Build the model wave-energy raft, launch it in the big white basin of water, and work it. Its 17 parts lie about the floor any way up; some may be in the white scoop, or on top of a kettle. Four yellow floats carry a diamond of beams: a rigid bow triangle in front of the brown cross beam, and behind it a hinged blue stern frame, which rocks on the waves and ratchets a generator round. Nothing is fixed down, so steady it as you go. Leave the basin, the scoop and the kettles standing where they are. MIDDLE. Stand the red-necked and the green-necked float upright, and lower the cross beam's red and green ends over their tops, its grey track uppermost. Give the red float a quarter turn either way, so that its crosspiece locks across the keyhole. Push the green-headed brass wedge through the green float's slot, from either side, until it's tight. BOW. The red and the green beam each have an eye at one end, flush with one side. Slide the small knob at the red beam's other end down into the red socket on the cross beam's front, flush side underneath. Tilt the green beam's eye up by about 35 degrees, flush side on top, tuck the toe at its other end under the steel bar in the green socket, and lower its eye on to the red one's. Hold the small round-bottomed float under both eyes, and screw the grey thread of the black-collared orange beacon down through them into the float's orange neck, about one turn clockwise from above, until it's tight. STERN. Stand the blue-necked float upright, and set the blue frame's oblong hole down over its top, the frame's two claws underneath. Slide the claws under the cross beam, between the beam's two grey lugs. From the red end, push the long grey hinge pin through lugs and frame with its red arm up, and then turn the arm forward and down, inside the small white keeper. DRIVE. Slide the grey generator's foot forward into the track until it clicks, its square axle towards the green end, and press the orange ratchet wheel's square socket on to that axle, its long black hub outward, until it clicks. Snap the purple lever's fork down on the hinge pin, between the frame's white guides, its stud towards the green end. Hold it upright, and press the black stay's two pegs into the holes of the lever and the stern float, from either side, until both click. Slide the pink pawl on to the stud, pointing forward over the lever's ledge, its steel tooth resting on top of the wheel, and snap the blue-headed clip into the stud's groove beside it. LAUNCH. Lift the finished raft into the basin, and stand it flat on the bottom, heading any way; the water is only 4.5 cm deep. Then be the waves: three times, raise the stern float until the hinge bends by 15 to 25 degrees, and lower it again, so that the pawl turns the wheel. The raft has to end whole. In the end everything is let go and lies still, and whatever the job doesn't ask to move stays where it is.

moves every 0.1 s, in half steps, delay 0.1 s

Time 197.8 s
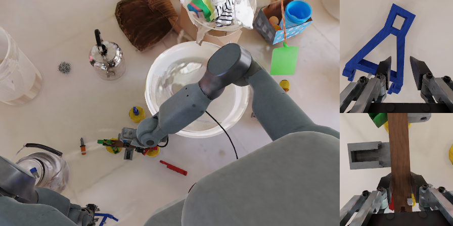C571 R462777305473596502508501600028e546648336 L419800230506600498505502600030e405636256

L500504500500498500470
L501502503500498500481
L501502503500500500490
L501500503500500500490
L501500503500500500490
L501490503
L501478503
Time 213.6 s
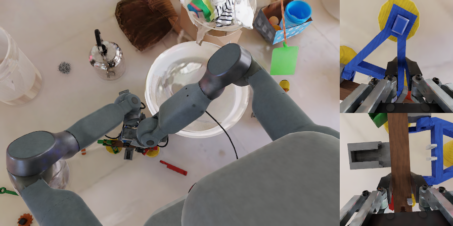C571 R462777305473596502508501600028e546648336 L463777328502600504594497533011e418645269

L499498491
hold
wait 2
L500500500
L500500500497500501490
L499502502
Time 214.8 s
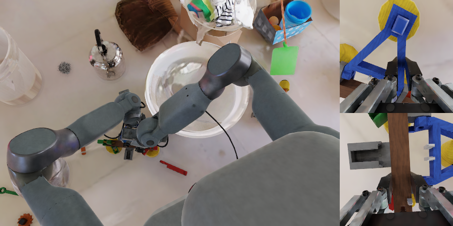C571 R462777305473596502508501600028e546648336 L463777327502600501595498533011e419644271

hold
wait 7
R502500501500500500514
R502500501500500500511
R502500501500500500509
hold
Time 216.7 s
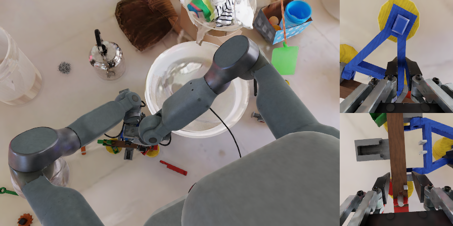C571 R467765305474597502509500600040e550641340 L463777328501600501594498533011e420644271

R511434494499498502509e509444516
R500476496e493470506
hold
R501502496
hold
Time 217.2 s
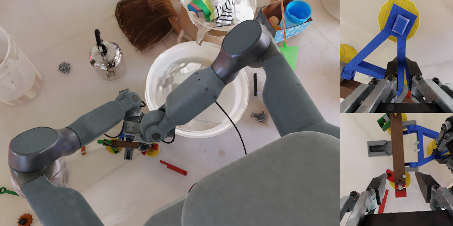C571 R468757305474596502509501600049e556635343 L463777327501600501594498533011e420644271

hold
R500502489497500501500e506508500
R506510468489500506500e532530500
R513518439477502515500e571560500
R525522420466506521500e607584490
R536518407462508526500e635596478
R550512410464510527500e655596460
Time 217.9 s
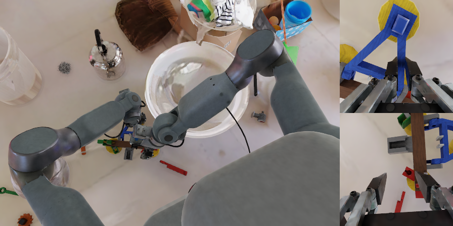C571 R471760291459590484509521597049e573647339 L463777327501600501594498533011e420644271

R566504414466510526500e664584442
R579498425471510525500e668562428
R591494437477508521500e662538422
R594494447483506517500e644516423
R588492457489502513500e617498432
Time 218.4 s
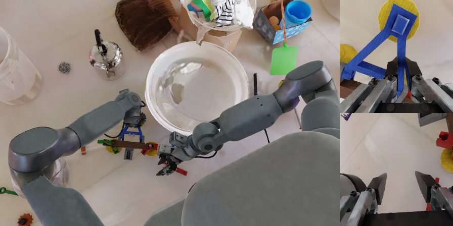C571 R488760275441575469507542590049e607661327 L463777327501600501594498533011e420644271

R574494465493500508500e588490446
R547494480e552490467
R518496492e520496486
hold
hold
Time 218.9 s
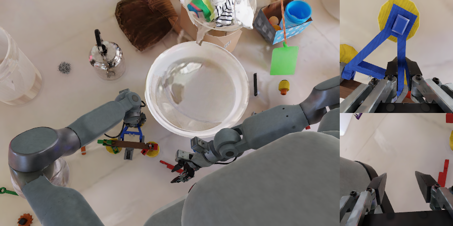C571 R500758269438570466505547588049e624660317 L463777327501600501594498533011e420644271

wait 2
R499500502e503500499
R494498509501502503500e505502493
R489496517500506504500e510506487
R485494526500510506500e514508480
R485494539501512509500e519510473
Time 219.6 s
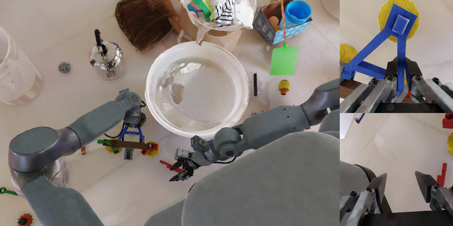C571 R498757271435569468506547588049e626661315 L463777327501600501594498533011e420644271

R485494550503514510500e524510466
R489496560503516510500e528512462
R494494571503518510500e530510456
R504498583505520510500e533506453
R514498591505522509500e535504449
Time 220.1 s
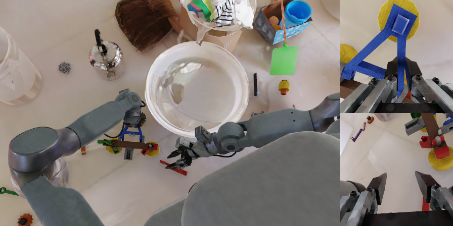C571 R495755285425562478513546588049e632663306 L463777327501600501594498533011e420644271

R529504595508522507500e538500446
R542504602510522506500e539494444
R562508606511522504500e539488444
R575508611512520503500e539484444
R589510608513518499500e538480446
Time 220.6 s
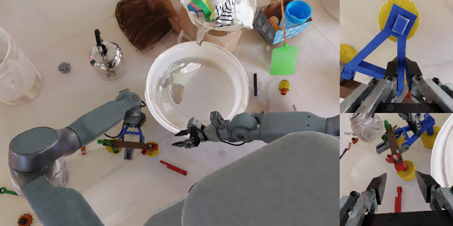C571 R504754309418558497525540588049e641662293 L463777327501600501594498533011e420644271

R601508608517518496500e537474448
R613504602517516494500e537468450
R619502596518514492500e535464456
R624498589519510490500e531462459
R625494581520508488500e529460464
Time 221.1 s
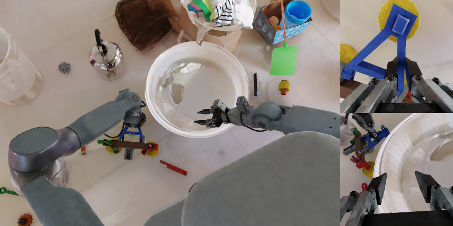C571 R532754337422560517537523590049e651653280 L463777327501600501594498533011e420644271

R623490576518506488500e525458469
R618486567516504487500e524460473
R613482562516502487500e520460478
R606480554516500487500e518460481
R595480548513498488500e514464486
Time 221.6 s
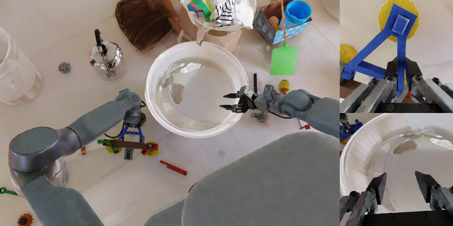C571 R558750352428564527540507591049e656645274 L463777327501600501594498533011e420644271

R583478541511498487500e511468489
R573478537511498489500e510470491
R559480530510498491500e507474494
R549486523507498492500e506480496
R534490513504498495500e503486497
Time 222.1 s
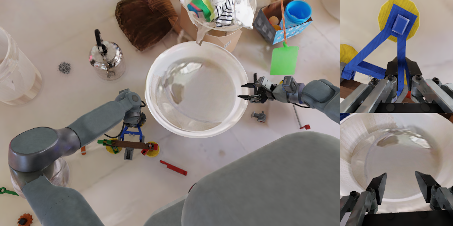C571 R576744361433567532537494593049e659637272 L463777327501600501594498533011e420644271

R522494511e503492499
R511498504e501496498
R506500502
hold
hold
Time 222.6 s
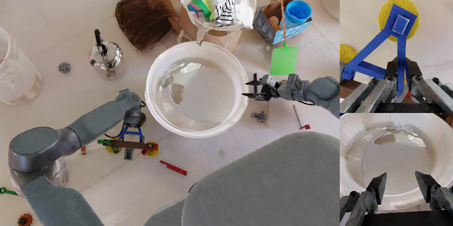C571 R579743362433567532537493593049e659636272 L463777327501600501594498533011e420644271

hold
R513512501501500496500e499500502
R543538495502496490500e499500508
R585572486500488483500e497500518
R629598473498482473500e495500528
R670612461496478466500e494498532
R702610444493474463500e493496534
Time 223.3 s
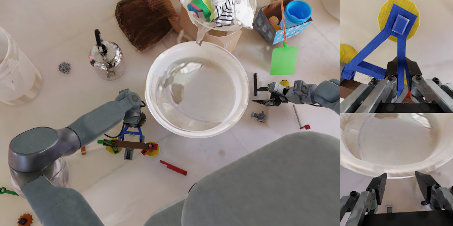C571 R601760356442578524522487597049e658635276 L463777327501600501594498533011e420644271

R730598427488470459500e492494536
R740572418484468457500e493492534
R736540418484470459500e494490532
R714514425483474466500e494490526
R670498438485482473500e496492520
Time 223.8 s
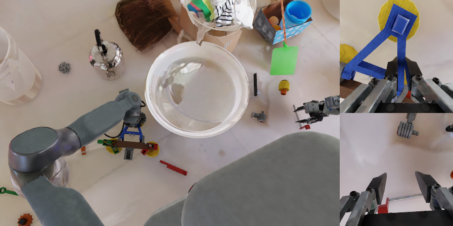C571 R656776336467594499490498599049e657633284 L463777327501600501594498533011e420644271

R608492465490490481500e497494512
R544494487495496491500e499498504
R509498499
hold
hold
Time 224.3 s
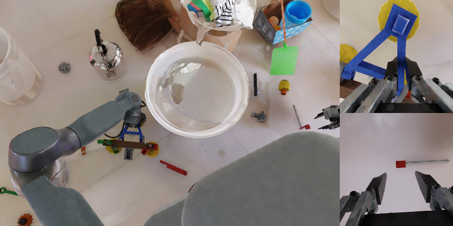C571 R670774331475597493486503599049e656634285 L463777327501600501594498533011e420644271

hold
R492530499502500501490
R482560497502500501490
R474568496502502501492
R480558503
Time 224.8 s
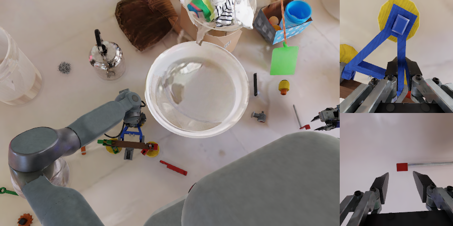C571 R667784330475597493485503599040e655641283 L463777327501600501594498533011e420644271

R485548505
R490534503
R495514502499500502460
R502502501500500500460
R501502498500500500472
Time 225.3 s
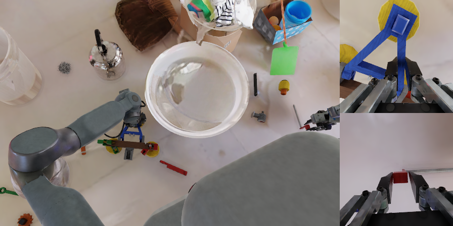C571 R665790331475597494485502599021e652650282 L463777327501600501594498533011e420644271

R501502498498500499479
R501500498498500499479
R499502497500500500479
R499466497
R499430497
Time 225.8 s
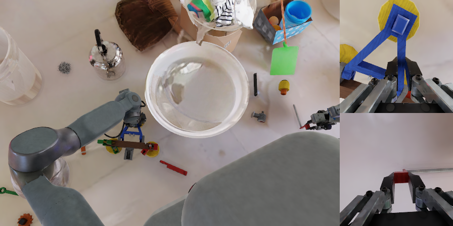C571 R665789330474597494486502599021e653648283 L463777327501600501594498533011e420644271

R504446501
R498484495
R496502494
hold
hold
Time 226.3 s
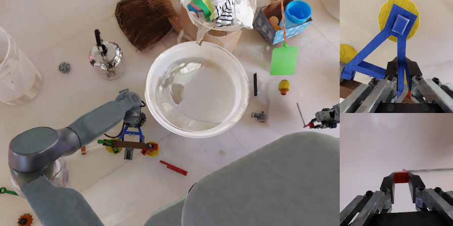C571 R666782330475597494485503599021e656637284 L463777327501600501594498533011e420644271

hold
R513484501494506498490e501490503
R537448497482516491490e504468512
R551416501475522488490e507448520
R531422508480518492490e503454519
R511464504491508496490e501478509
R503492499
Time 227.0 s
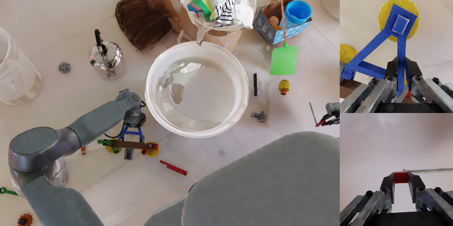C571 R673768330479596482500518598021e657632286 L463777327501600501594498533011e420644271

hold
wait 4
R491498501500496500490e501494503
R465500501497490501490e500492506
R430500503494484504490e497492512
R396496502493476508490e495490517
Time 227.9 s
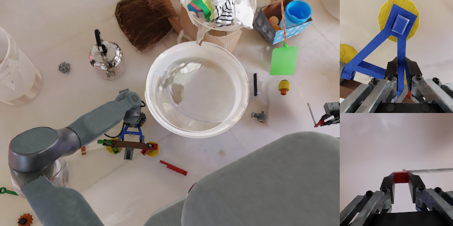C571 R669769329480596479495520598021e656630288 L463777327501600501594498533011e420644271

R373490495490468509490e494486521
R357482487487462510490e493484523
R350474478488458508490e492480525
R353464468491456507490e493476523
R360456458491454507490e494472521
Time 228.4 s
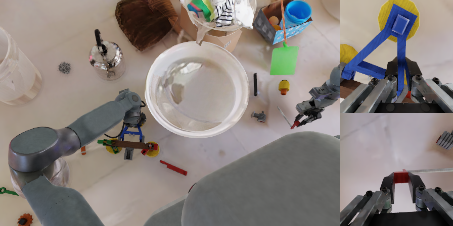C571 R637765326483592465466528590021e655626293 L463777327501600501594498533011e420644271

R371450450492456503490e495472519
R386446447497458503490e496472516
R403446445499460504490e496472511
R422450446497464503490e496476509
R438456454499472502490e497482507
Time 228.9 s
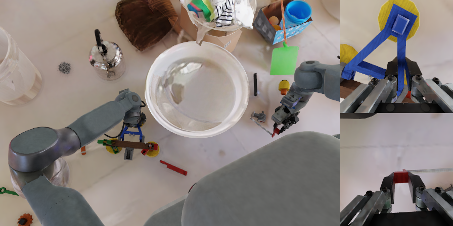C571 R609751312497590456434531568021e654619297 L463777327501600501594498533011e420644271

R455466467501480503490e498484506
R474478479502486501490e499490502
R490492492500494500490e500500500
R498496499
hold
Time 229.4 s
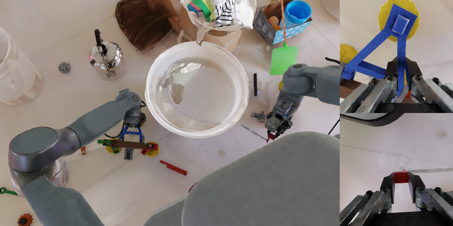C571 R603747307501590457427531562021e654616297 L463777327501600501594498533011e420644271

hold
hold
R497506497e501510498
R490520487e501528496
R478542474499500497490e500556494
R459558462499498497490e496584494
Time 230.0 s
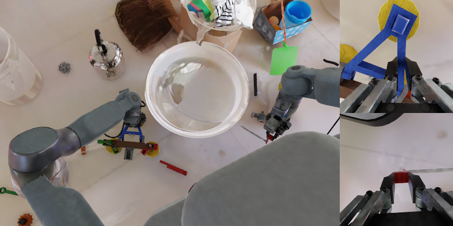C571 R602751305502590457428531561021e653623297 L463777327501600501594498533011e420644271

R431570458500494500490e485604500
R405576457502488501490e469620509
R377576458504480501490e447630525
R352568468509474504490e423630538
R333554482516468504490e400622553
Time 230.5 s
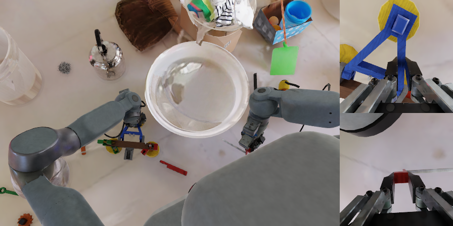C571 R577770295509592461420530553021e642650301 L463777327501600501594498533011e420644271

R322538495524464505490e379604567
R316520510529460507490e362582577
R320500520535458509490e353558580
R332486533539458511490e352532577
R349474535541460510490e356510571
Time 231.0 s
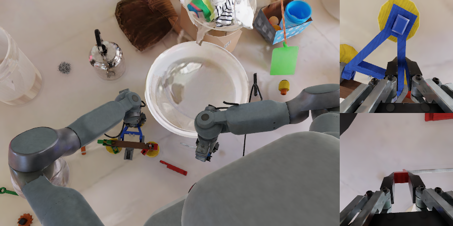C571 R533774299511599492405513529021e611669317 L463777327501600501594498533011e420644271

R368468536541466510490e366496562
R391466531535472509490e389484547
R423472526525478508490e420482533
R457482517515486506490e453486520
R484494509507496503490e482492508
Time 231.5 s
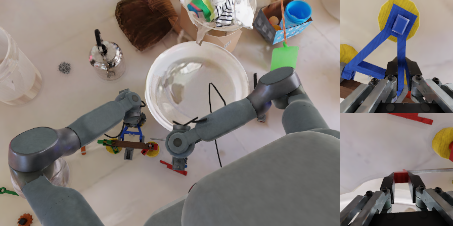C571 R508767306503598520400501509021e587669328 L463777327501600501594498533011e420644271

R496498500
R496498499
R496498500
R496498500
R496498500
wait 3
L499498504
L498498506
L499498504
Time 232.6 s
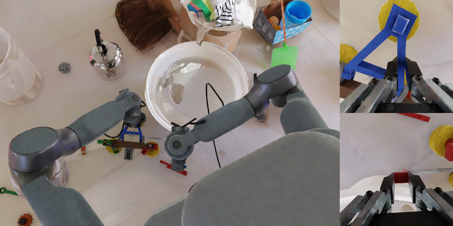C571 R508767307502598521400500509021e584668329 L463777328501600501595498533011e420644271

L499498504
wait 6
R483500500
R470500501
R469500503
R479502505
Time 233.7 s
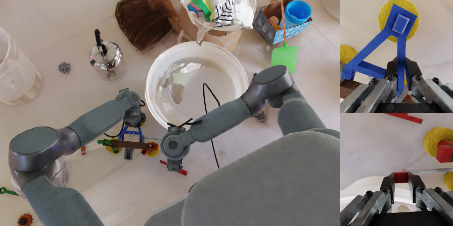C571 R503766306501598521400499508021e581669329 L463777328501600501594498533011e420644271

R484502502498500499490
R488500504
R488500504
R490502503
R493502502
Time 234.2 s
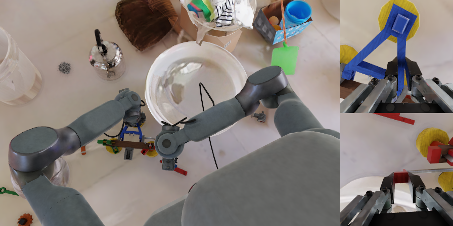C571 R499766307501598521400499509021e577669329 L463777328501600501594498533011e420644271

R491502501e486490508
R491500501500498500490e486490508
R495502502
hold
hold
